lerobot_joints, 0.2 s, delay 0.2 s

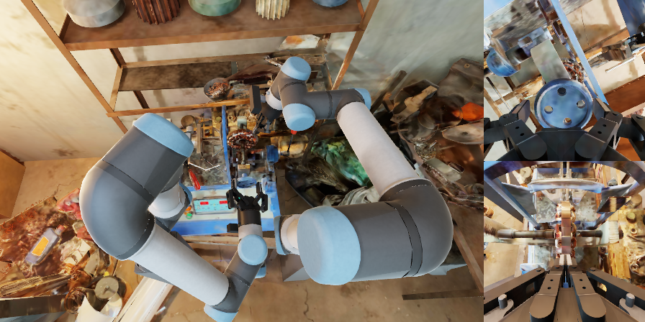R joints -178 -105 123 -108 -70 -88, 356 -80 234, -1 34 -94, 100 0 -1, 1. L joints -304 -78 132 -54 -34 -332, 180 -30 170, 100 1 0, 0 89 46, 85. Camera -200 -5 1027, 48 -1 -88, -6 -100 -1
{"right_j1.pos": -178.2, "right_j2.pos": -105.3, "right_j3.pos": 123.0, "right_j4.pos": -107.8, "right_j5.pos": -69.9, "right_j6.pos": -88.1, "right_grip.pos": 2, "left_j1.pos": -304.0, "left_j2.pos": -77.5, "left_j3.pos": 131.7, "left_j4.pos": -54.4, "left_j5.pos": -34.1, "left_j6.pos": -332.2, "left_grip.pos": 100}

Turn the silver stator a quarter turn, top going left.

{"right_j1.pos": -178.2, "right_j2.pos": -106.1, "right_j3.pos": 121.4, "right_j4.pos": -105.8, "right_j5.pos": -69.9, "right_j6.pos": -88.0, "right_grip.pos": 0, "left_j1.pos": -303.9, "left_j2.pos": -77.4, "left_j3.pos": 131.5, "left_j4.pos": -54.3, "left_j5.pos": -34.0, "left_j6.pos": -332.2, "left_grip.pos": 100}
